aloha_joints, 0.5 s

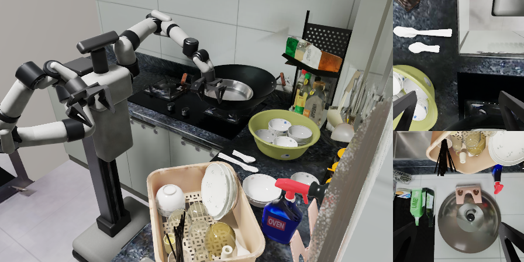R joints 52 95 134 -117 34 -66 -99, 322 -250 447, 78 2 -63, -1 100 2, 89. L joints -87 99 -74 -134 8 25 -71, 370 291 278, 17 -1 -99, -99 0 -17, 89. Torso joints 599. Base. Camera 1031 -753 955, -48 67 -56, 82 58 0
[-1.527, 1.721, -1.290, -2.336, 0.135, 0.439, -1.248, 0.99, 0.901, 1.652, 2.346, -2.048, 0.585, -1.155, -1.736, 0.99, 0.599, 0.000, 0.000, 0.000]

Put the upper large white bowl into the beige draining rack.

[-1.527, 1.721, -1.290, -2.336, 0.135, 0.439, -1.248, 0.99, 0.901, 1.652, 2.346, -2.048, 0.585, -1.155, -1.735, 0.99, 0.599, 0.024, -0.006, 0.001]
